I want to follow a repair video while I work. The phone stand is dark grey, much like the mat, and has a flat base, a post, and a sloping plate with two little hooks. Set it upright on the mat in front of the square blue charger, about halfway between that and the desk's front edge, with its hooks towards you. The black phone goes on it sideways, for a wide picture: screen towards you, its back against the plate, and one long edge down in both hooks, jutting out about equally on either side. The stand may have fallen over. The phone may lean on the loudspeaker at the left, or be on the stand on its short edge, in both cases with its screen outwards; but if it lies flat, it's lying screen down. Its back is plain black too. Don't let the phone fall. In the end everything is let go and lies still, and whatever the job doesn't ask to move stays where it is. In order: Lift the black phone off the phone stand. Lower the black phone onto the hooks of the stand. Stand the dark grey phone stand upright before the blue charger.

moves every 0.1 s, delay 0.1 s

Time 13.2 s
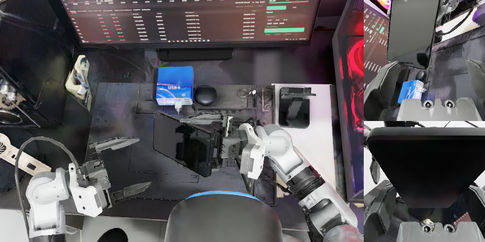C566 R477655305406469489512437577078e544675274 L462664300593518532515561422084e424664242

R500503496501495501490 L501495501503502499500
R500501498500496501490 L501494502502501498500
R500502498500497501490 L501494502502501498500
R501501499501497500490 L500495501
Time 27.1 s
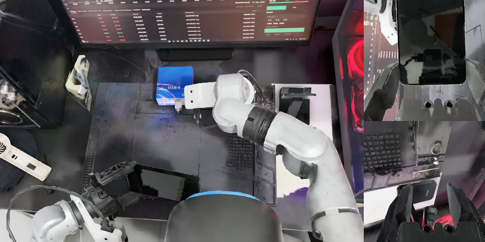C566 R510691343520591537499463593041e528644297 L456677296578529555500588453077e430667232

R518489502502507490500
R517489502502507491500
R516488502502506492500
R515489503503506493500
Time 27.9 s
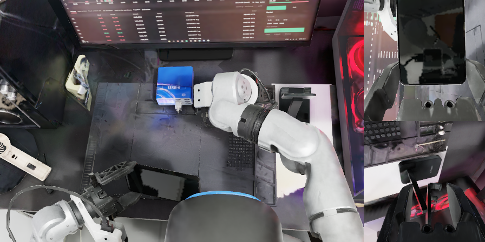C566 R518687341539587532503465593041e526641297 L456677296578529555500588453077e430667232

R509490504503503495500e497488501
R510491502502504496500
R510493502502504496500
R509492503503504496500
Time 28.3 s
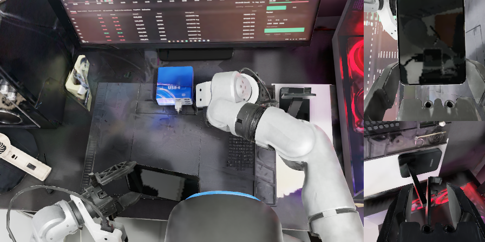C566 R520686341543585531503465593041e525639297 L456677296578529555500588453077e430667232

R509491503503504496500
R509490503503504496500
R509490503503503496500
R509490503503503496500
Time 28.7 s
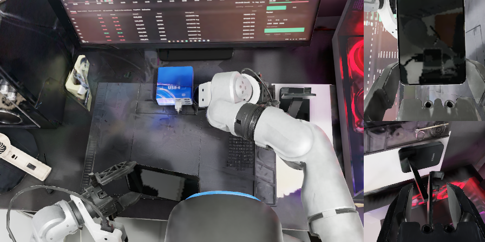C566 R522685340547583529504465593041e524638297 L456677296578529555500588453077e430667232

R508490503503503496500e496490500
R509489504503504496500e495489500
R509491503503504496500
R508494503503503497500
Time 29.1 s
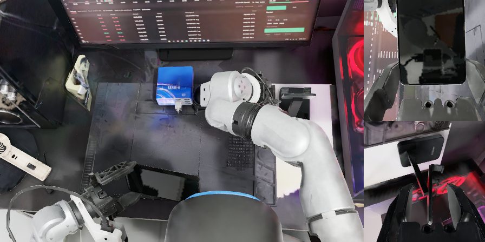C566 R523684339551581528505465594041e523636297 L456677296578529555500588453077e430667232

R505493505504502498500
R503492506504501499500
R503492507504501499500
R503492507504501499500
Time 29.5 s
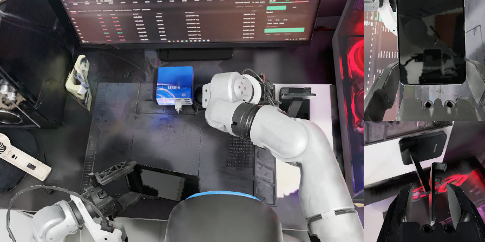C566 R524684339553581527505465593041e523636297 L456677296578529555500588453077e430667232

R503494506503501499500
R502496504
R501498502
hold
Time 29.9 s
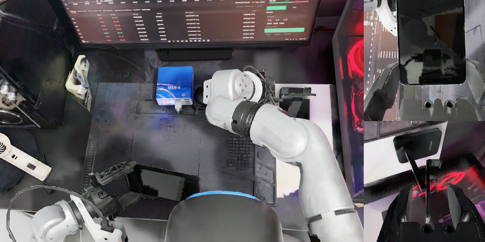C566 R525683340553580529506462592041e523635297 L456677296578529555500588453077e430667232

hold
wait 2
R510498498499503495493
R518497496499505491493
R517497496499505492500
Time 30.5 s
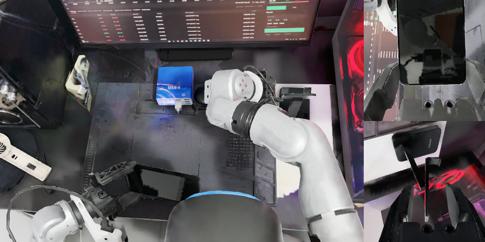C566 R526682340556578528506462592037e523635297 L456677296578529555500588453077e430667232

R515497496499505492494
R514497496500505493494
R515497497500505493500
R512498497500504494500e495496499
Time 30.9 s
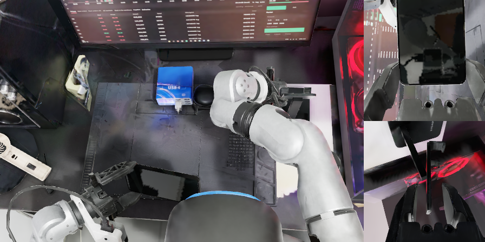C566 R531681339565572525507462592030e522636297 L456677296578529555500588453077e430667232

R508499498500503496500e494495499
R507501496499503497494
R510501496498503497494
R510499497499503496500
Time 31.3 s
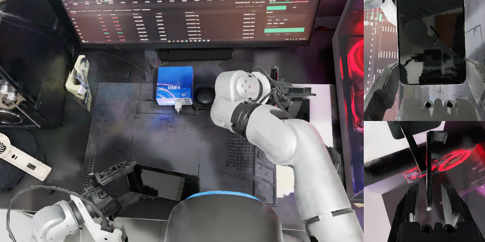C566 R534680338569568523507462592026e521635297 L456677296578529555500588453077e430667232

R510499497499503496500
R507500498499503497500
R504501498
R502501498499502499476
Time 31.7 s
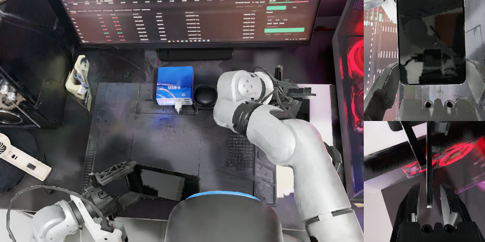C566 R537679338572566522507462592024e521635297 L456677296578529555500588453077e430667232

R502502498499501500476
R502502498500501500488
R502502499
R501502499
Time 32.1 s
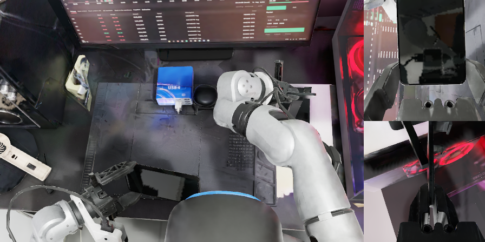C566 R537680338573565521507462592005e521635297 L456677296578529555500588453077e430667232

hold
hold
hold
hold
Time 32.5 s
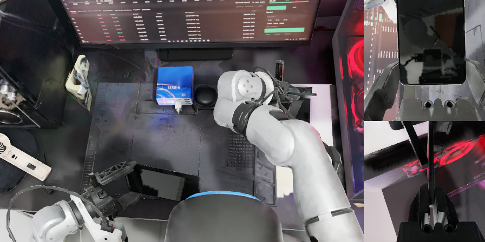C566 R537679338573565521508461592005e521635297 L456677296578529555500588453077e430667232

hold
R500493499
R499484500499499500496
R489479502499491500496
R480476507501483500496
R474481508501478500496
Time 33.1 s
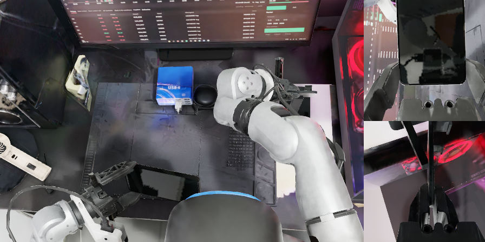C566 R536676338572566523504463593005e521631297 L456677296578529555500588453077e430667232

R471483508501476500496e498475496
R471484508502476500496e498477495
R471485506501476501496
R473488505500476501496
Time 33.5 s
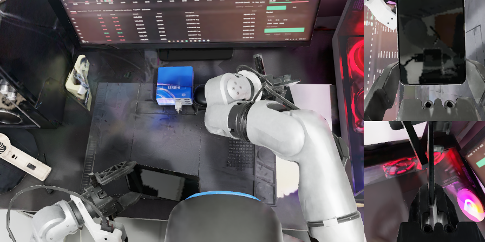C566 R527671340563566542479463590005e522623296 L456677296578529555500588453077e430667232

R471486506501475501496
R471486506502475501496
R470486506502475501496
R471486505502475501496
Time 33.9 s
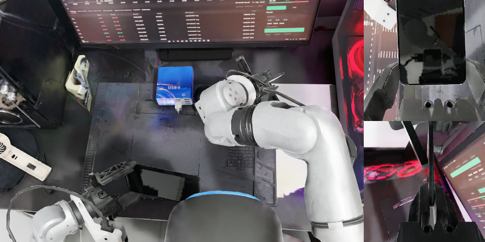C566 R519669341549567556456464582005e524618295 L456677296578529555500588453077e430667232

R470486505502474501496
R471486504502474501496
R470487503502474501496
R470487502502474502496
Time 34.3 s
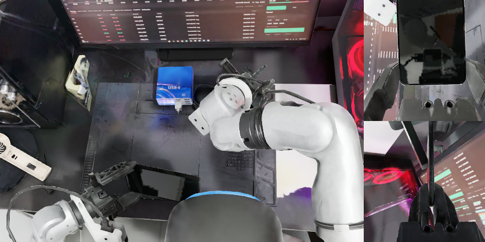C566 R512666342532567567435464567005e527615295 L456677296578529555500588453077e430667232

R471488501502474502496
R471488500502474502496
R471488499502473501496
R471488499503473501496
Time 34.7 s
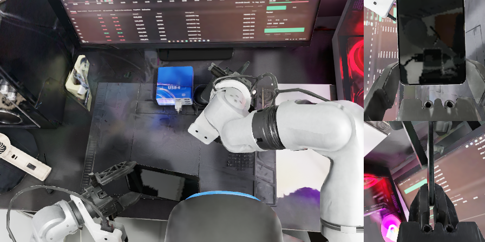C566 R504665343511568572420463547005e532613294 L456677296578529555500588453077e430667232

R472488499503473502496
R473490498502474502496
R475491497502474501496
R475492495502474501496
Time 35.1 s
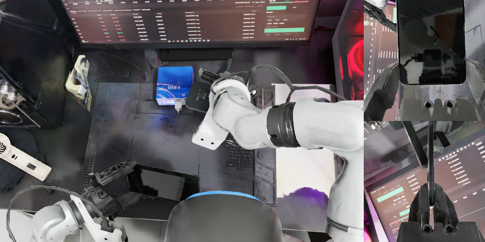C566 R497664342489568572410462523005e536611293 L456677296578529555500588453077e430667232

R477492495502474501496
R478493495502475501496
R479494496502475501496
R479494495502475501496
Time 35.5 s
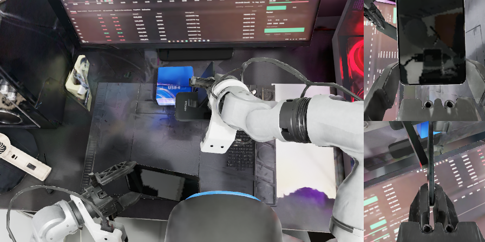C566 R491664341469568566408461496005e540611292 L456677296578529555500588453077e430667232

R481494495502475502496
R482494494502475502496e507505501
R483495494502476502496e506506502
R482494493503475502496
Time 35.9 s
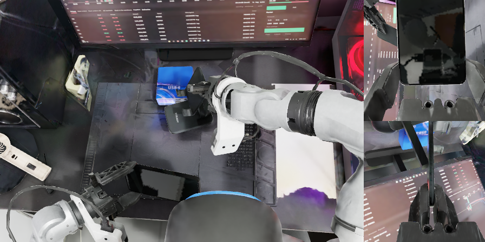C566 R486666339451569554413460472005e542612293 L456677296578529555500588453077e430667232

R480492492503475502496
R482494491503475502496
R483497490502475502496
R486499491502476501496
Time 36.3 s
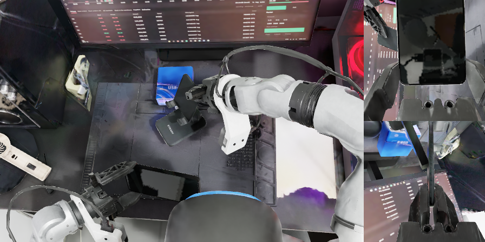C566 R481666336437567538425459448005e541614294 L456677296578529555500588453077e430667232

R486499491502476501496
R488499491502476501496
R489499491502476502496
R490499491502477502496
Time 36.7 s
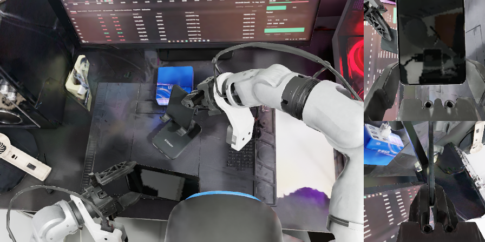C566 R477669332428567518443458429005e538616295 L456677296578529555500588453077e430667232

R491499492502480502496
R493498494502484501496
R494497495502487501496
R494498495502488501496
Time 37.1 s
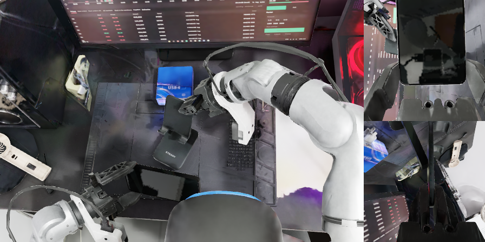C566 R475671329426567501461458418005e534619297 L456677296578529555500588453077e430667232

R494498495501488502496
R494498495501488502496
R495495499502492502496
R496494501503496502496
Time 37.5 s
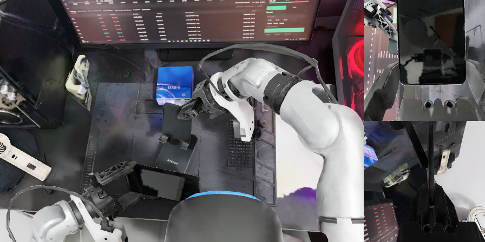C566 R474673326426567491472457414005e531622297 L456677296578529555500588453077e430667232

R497493502
R496493501
R497493500
R496493500
